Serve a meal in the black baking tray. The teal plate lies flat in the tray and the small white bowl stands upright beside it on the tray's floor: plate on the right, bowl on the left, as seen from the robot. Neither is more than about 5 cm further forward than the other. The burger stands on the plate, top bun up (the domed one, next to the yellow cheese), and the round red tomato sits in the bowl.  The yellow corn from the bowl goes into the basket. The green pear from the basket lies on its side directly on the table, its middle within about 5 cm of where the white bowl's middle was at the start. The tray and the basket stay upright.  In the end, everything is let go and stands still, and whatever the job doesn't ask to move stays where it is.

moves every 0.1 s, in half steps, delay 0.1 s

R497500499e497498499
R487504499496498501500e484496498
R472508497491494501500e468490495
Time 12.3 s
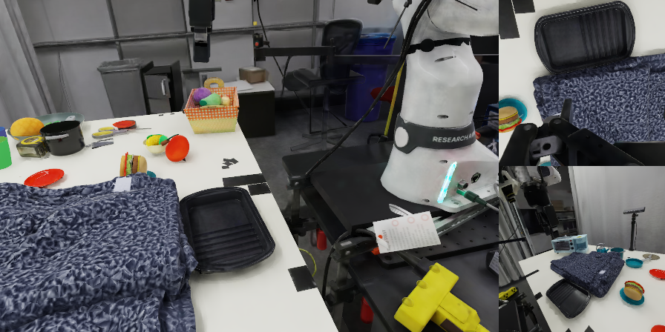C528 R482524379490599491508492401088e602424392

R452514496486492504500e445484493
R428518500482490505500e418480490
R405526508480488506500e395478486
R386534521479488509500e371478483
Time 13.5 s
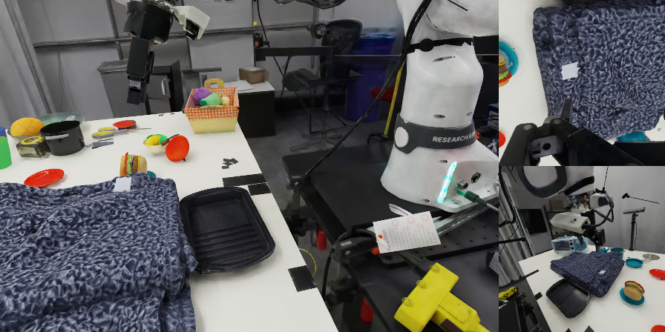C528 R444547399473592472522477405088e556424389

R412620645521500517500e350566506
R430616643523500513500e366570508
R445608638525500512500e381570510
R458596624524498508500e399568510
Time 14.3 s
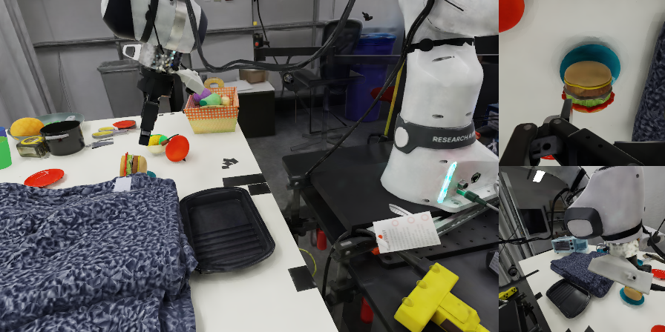C528 R434577432466593489522497403088e528439391

R480504523506500506500
R481494515503498505500
R483492511
R486494512
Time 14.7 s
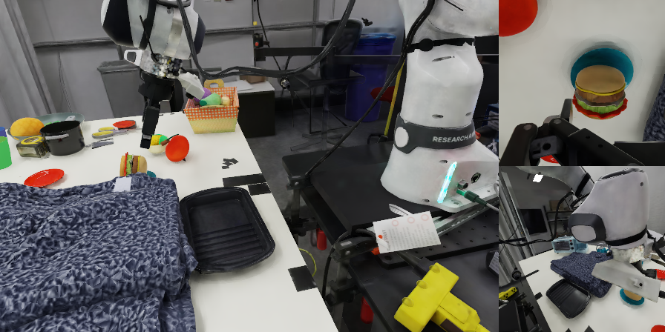C528 R433578434465593491522499403088e525441392

R488494511
R489496509
R493500507
R496502505
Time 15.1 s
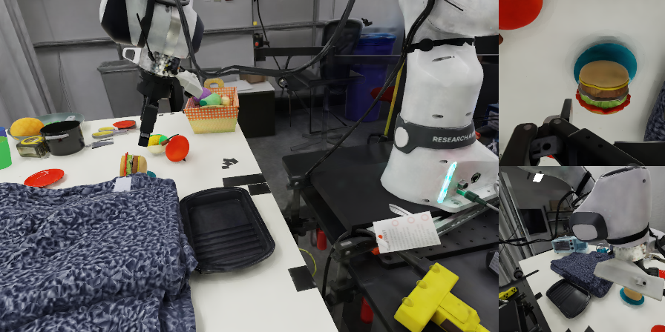C528 R432577435464593491523499403088e525441392

hold
hold
hold
hold
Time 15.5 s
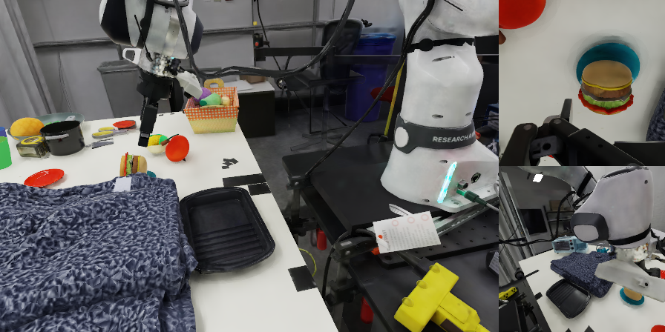C528 R432577435464593491523500403088e524442392

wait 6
R491518497
R482536495
R476554497
R473566499
R469572501
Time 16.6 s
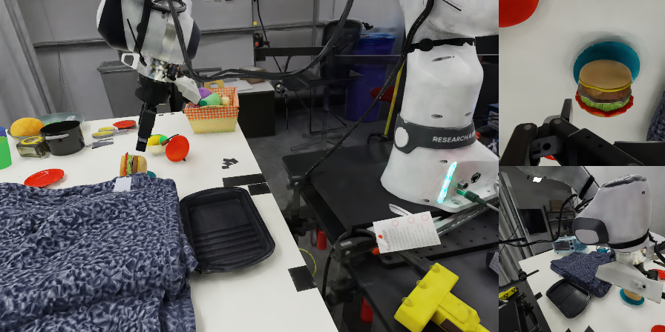C528 R430582434463593491523499403088e521444392

R468572502
R468566502
R469562504
R473550503
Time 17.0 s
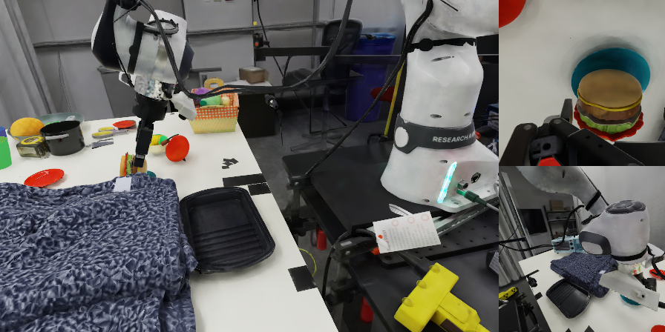C528 R426592433464593491523499403088e516451393

R476538504
R482526505
R486516504
R491510504
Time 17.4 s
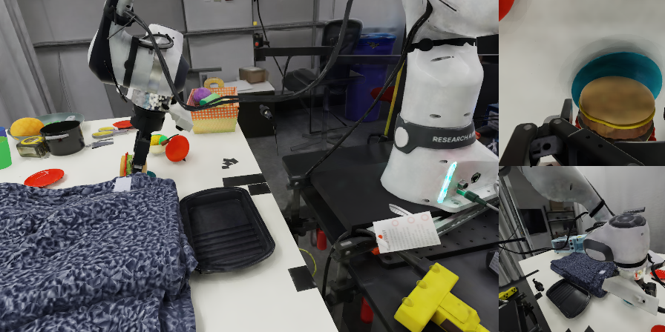C528 R424596433464593491523499403088e512455394

R492504503
R495502503
R495502503
R497502502
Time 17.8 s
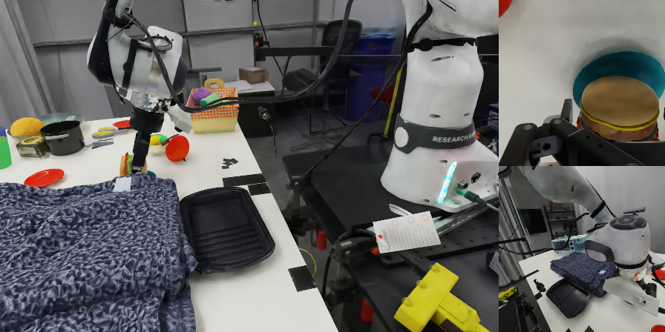C528 R424597433464593491523499403088e512456394

R497502502
R498502501502500499460
R500502500500500500460
R500502500500500500460
R500500500500500500460
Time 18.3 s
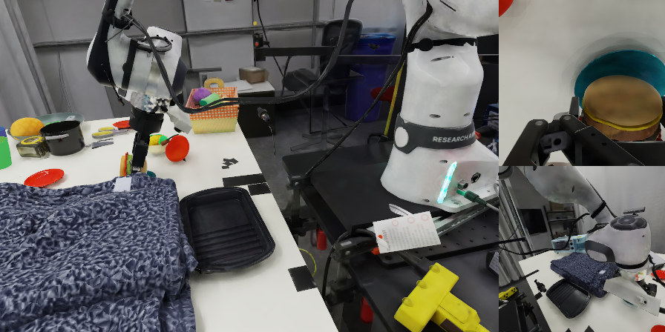C528 R423597434464593491523500403073e512456394

R503502498500500500460
R503502498500500500460
R503502498500500500460
R503502498
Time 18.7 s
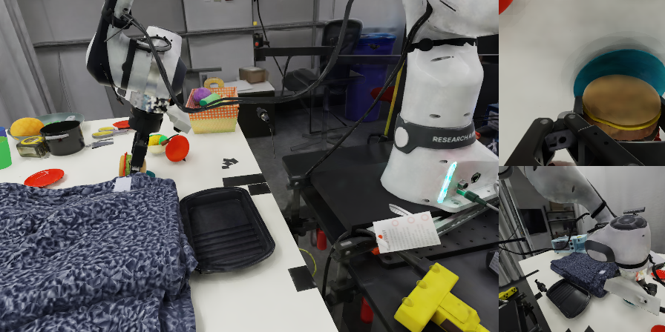C528 R423597434463593491523500403070e512456394

R503502498
R503502498
R504502499
R504472499
R504444499
R504418499
R505396497
R509408492
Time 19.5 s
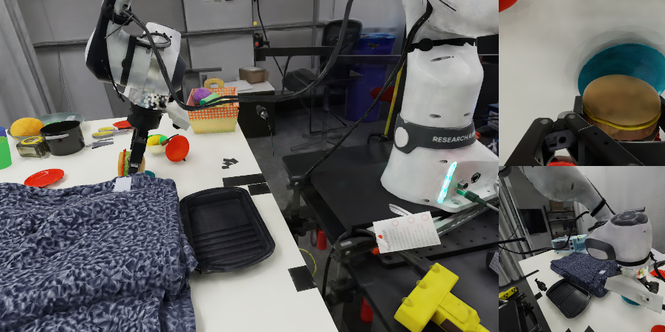C528 R422592435463592493523502403070e513454394

R513432484
R519458482495500496490
R522476486496500493490
R519482489496500493490
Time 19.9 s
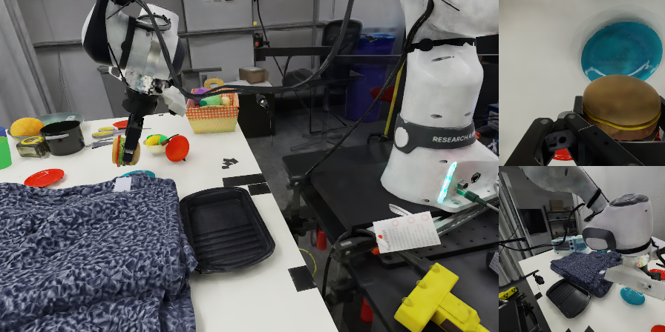C528 R421586435461592493523503403070e516450392

R515482490496500493490
R511480491
R507482493
R504488495
